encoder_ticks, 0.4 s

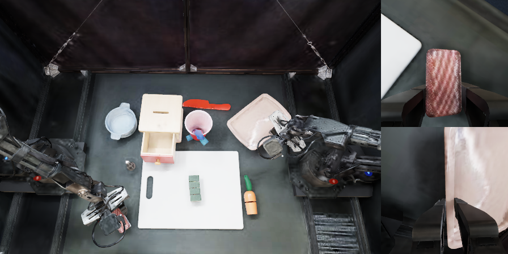R joints -33 -33 68 -8 38 -68, 124 -316 65, 23 19 -95, 73 62 30, 11. L joints -28 -4 59 -48 15 70, -171 226 18, -35 -24 -90, -60 80 2, 37. Camera -208 -20 933, 38 1 -92, 1 -100 0
1673,1670,2824,1960,2482,1279,11,1734,2005,2725,1506,2219,2842,37

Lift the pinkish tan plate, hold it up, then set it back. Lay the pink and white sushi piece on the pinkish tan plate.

1674,1576,2716,1984,2670,1247,0,1733,2004,2725,1506,2219,2842,22
